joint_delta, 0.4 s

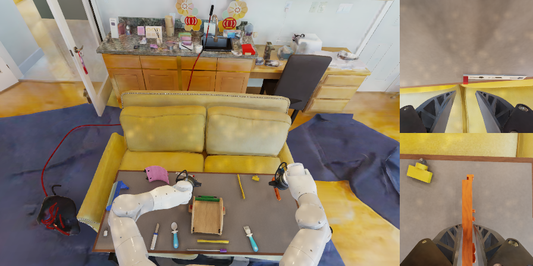R joints -1 -50 -38 -39 102 49 18, 579 -427 275, 25 2 -97, 7 -100 0, 12. L joints 10 -56 23 -84 65 -6 -37, 615 102 265, 68 -12 -73, 15 99 -2, 27. Camera -59 54 1451, 67 1 -74, 5 -100 3

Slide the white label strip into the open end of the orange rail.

R500500500500500500500488 L510484508530518503523501
